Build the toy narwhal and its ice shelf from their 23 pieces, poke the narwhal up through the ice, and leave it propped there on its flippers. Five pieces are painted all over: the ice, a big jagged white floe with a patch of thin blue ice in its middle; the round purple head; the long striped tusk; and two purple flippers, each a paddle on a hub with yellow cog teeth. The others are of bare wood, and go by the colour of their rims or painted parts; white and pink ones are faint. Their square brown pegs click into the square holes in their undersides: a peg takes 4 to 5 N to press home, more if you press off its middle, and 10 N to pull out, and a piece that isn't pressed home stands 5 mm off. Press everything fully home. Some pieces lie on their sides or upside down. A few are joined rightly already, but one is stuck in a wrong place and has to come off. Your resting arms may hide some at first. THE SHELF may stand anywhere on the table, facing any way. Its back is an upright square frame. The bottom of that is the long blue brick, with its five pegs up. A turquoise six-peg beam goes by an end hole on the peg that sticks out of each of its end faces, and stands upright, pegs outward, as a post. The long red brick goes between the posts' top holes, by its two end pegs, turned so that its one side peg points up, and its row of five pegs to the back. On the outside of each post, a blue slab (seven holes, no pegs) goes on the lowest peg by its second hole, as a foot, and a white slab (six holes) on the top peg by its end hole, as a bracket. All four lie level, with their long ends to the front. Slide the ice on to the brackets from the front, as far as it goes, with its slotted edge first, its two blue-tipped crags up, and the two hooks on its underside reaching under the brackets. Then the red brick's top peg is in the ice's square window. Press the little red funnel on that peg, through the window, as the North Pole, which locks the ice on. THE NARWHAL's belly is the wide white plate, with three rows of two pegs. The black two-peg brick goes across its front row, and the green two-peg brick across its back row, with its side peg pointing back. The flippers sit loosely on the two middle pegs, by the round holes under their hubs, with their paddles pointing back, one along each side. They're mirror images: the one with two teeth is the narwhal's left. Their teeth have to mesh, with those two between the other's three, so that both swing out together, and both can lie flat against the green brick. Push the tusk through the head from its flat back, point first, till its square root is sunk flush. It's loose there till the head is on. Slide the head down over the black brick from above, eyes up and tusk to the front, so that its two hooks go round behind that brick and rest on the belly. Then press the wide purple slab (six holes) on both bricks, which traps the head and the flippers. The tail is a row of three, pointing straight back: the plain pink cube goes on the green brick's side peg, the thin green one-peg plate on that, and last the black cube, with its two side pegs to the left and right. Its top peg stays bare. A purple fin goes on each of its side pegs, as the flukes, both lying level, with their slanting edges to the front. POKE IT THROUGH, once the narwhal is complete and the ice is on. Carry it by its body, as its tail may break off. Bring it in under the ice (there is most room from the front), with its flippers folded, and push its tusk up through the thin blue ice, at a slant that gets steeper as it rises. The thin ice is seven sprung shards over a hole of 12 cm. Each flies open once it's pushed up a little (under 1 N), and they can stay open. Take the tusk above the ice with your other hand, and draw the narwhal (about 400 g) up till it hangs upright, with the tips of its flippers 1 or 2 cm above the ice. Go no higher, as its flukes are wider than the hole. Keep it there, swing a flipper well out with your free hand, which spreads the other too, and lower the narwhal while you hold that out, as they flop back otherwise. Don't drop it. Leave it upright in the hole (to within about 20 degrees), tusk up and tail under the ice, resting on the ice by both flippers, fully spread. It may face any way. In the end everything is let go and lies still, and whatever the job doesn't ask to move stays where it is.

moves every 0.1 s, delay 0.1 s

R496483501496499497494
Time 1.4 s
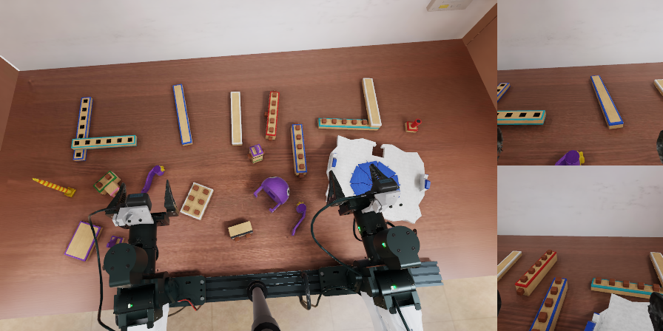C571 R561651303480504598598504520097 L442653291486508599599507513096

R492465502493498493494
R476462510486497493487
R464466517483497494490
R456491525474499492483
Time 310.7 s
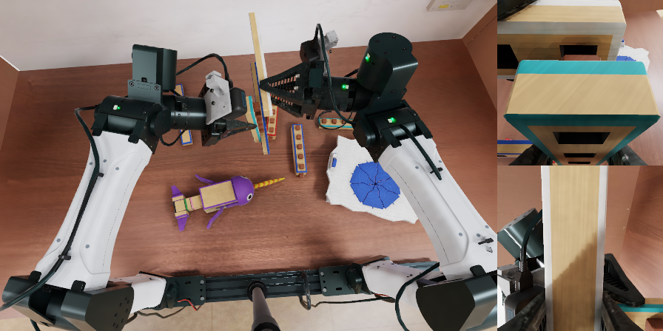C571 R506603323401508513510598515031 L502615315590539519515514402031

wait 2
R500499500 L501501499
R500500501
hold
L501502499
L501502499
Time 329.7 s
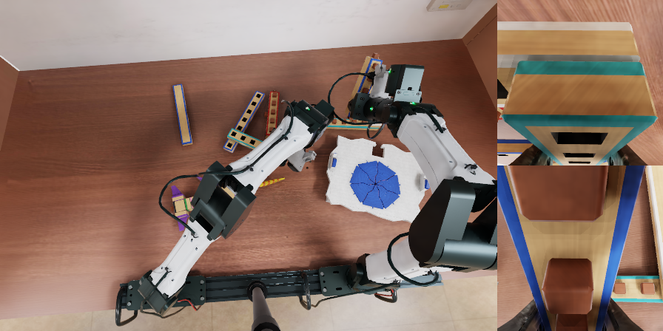C571 R576669358488577562598519497031 L514684327462590523454503411031

R502496505504498502490 L488522508506500512490
R497495504503500501490 L488525505504500511490
R497495502 L491522502501502510490
R498495502 L492517500499503509490
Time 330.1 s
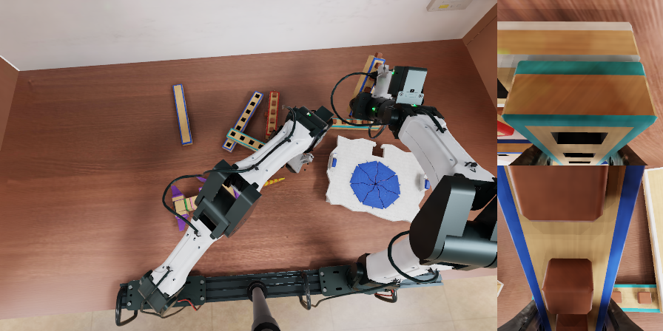C571 R577670358487577563598520497031 L513689328460588525454504411031

R498494502 L493512500499503508490
R499493502 L494511500499503507490
R499493502 L494511500500503507490
R499493503 L493511500500503507490
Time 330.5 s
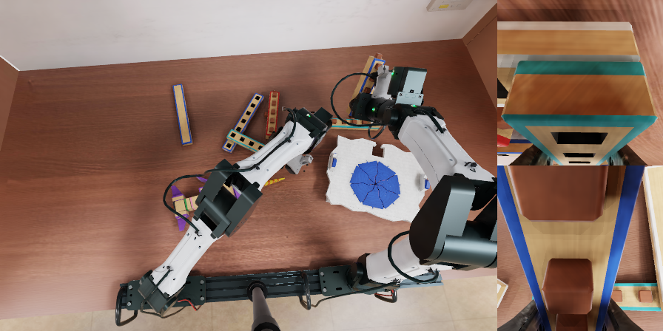C571 R577670358487577563598520496031 L513689328460588524453503412031

R498493503 L493510500500502508490
R499493503 L494508501500502507490
R499493503 L494507502501502506490
R498493503 L494508502501502506490
R499493503 L494507501501502507490
R499493503 L494507501501501507490
R499493503 L494507501501501507490
R499493503 L494507502501501506490
R499493503 L495507502501501506490
R499493502 L495507502501501506490
R499494502 L495507502501501506490
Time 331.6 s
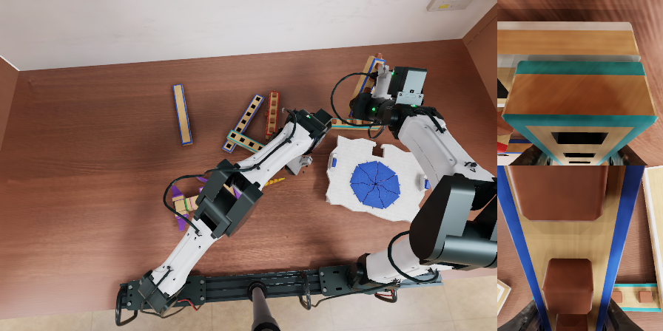C571 R577670358487576563598520496031 L513690327460588524452502412031

R499494502 L495507502501501506490
R499494502 L495507502501501506490
R499494501 L495507502501501506490
R499494501 L496505502501501505490
R499494502 L498503502
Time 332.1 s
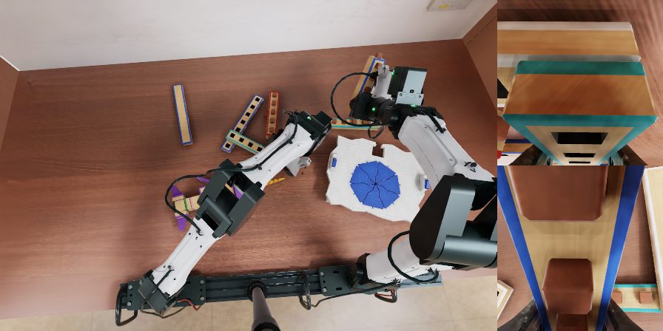C571 R577670359487576563598520496031 L512691327456586525452501413031

R499494502 L499502502
R499494501
R499494502
R499494502
R499494502 L500501501500500500516
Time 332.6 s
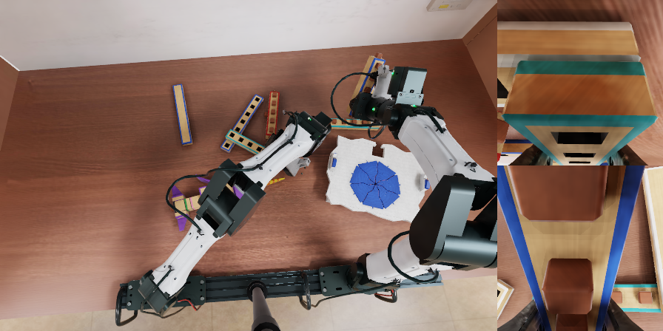C571 R577670359487576563598520496031 L512692328455586525452501413031

R499494502 L499501501500500500516
R499494502 L499501500500500500514
R499494502
R499494501
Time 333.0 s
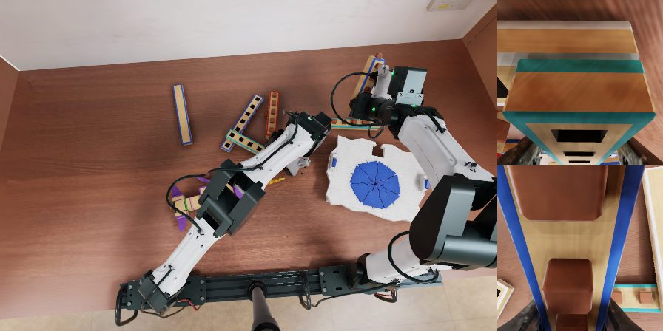C571 R577670359487576563598520496031 L512692328455586525452501413046

R499494502
R499495501 L511476496502499499500
R499495501 L522450491503497497500
R485486499506493500490 L513453494504490491500
R470477497511487501490 L499472497504484485500
R452479491513482502490 L479489493497478482500
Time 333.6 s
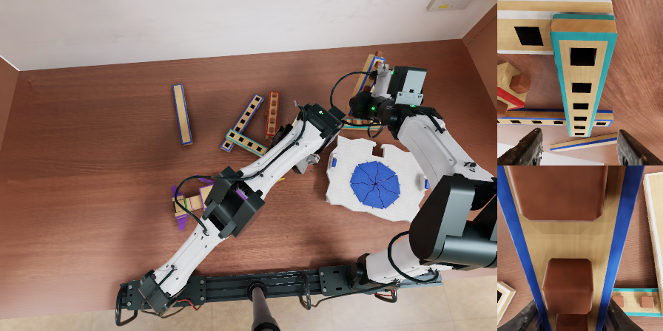C571 R574668359485573566598520500031 L516681325456587524455502411046

R442484487513479502490 L468486493494473478500
R433492483513476502490 L465480495492468472500
R429497480513475502490 L466479495491465469500
R427506479512474502490 L468482495489464467500
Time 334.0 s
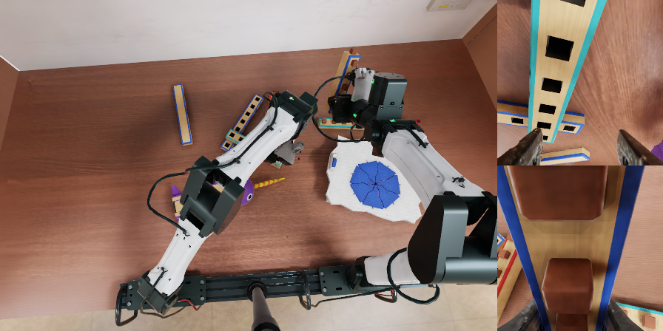C571 R553664357467560573594521526031 L502679326470595507485502401046

R427513479510474502490 L469485495489464466500
R428513479510474502490 L472486497489465465500
R428513479511475501490 L474484498489465465500
R429516478510475501490 L476483501489465464500
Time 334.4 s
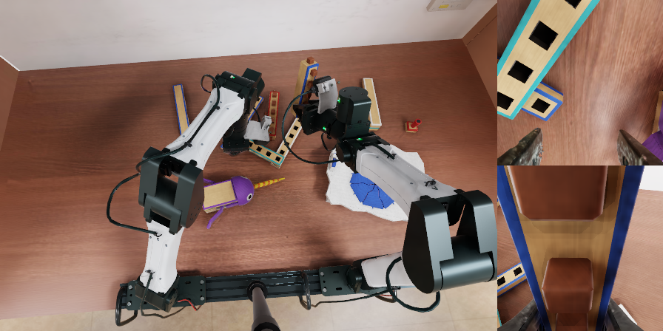C571 R528663352445545570583517554031 L487678327500600490524491403046

R430518478510475500490 L478482504489466464500
R428509484514475501490 L479487507488465464500
R426500490517475501490 L480493509487465464500
R431504490516477501490 L484488517491468466500
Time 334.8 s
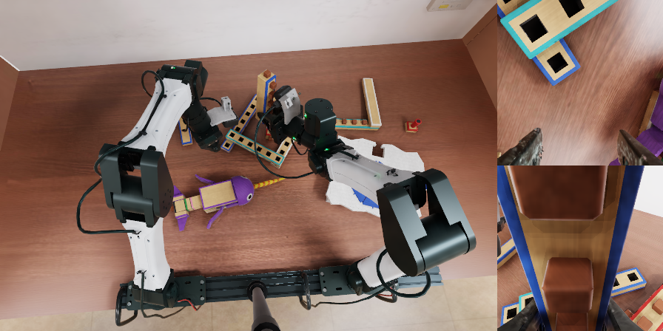C571 R503665346426532559565509576031 L473677331535593487552469420046

R437504492516479501490 L487483525494470468500
R454513493512483500490 L496485526495475472500
R467520495510486499490 L501486526497479475500
R486529493504491498490 L507488520498484480500
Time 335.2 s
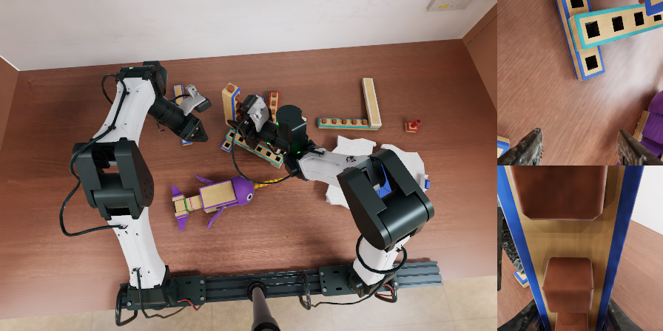C571 R486668344415522548549499587031 L466676337559581495563451439046

R497535489499494496490 L509489515498488484500
R502526492497499497490 L513495504497494488500
R504520496496501498490 L515501495496499491500
R504514498496502498490 L513502493497501493500
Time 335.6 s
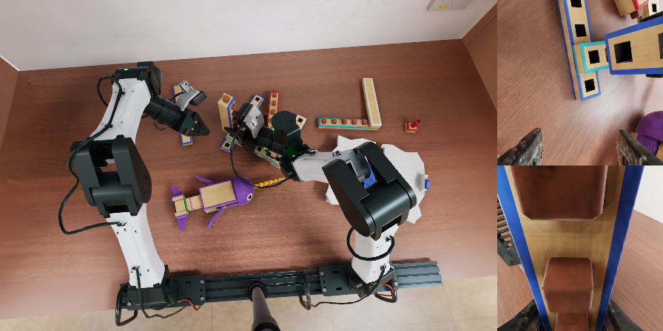C571 R485674342414523545546499589031 L467675340566575499562444445046

R503512499497502499490 L512503493497501494500
R503512499497502499490 L511502494498501494500
R503512499497502499490 L510501495499501494500
R503513498496502498490 L508500496499501495500
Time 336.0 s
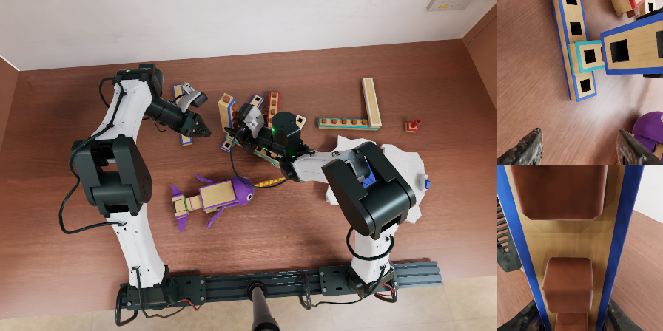C571 R485674343414522546547499588031 L468676338567574497562443446046

R503513498496501498490 L508499498499501495500
R503513498497501498490 L507499498500501495500
R503513498497501498490 L507499499500501495500
R503513498497501498490 L507498499500501495500
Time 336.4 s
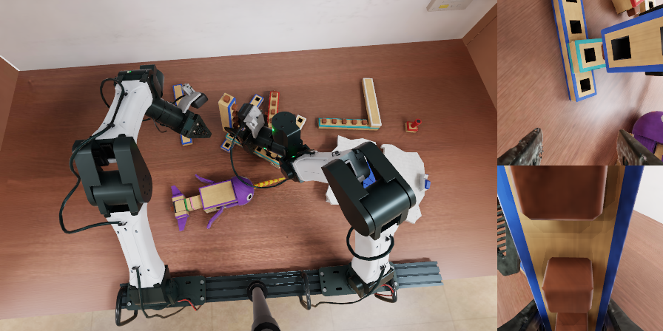C571 R485674343414522546547499588031 L468677338567574497561442446046

R503513498497501498490 L507498499500501495500
R503513498497501498490 L507497499501500495500
R503512498497501498490 L507496499501500495500
R502508498 L507496498500500495500
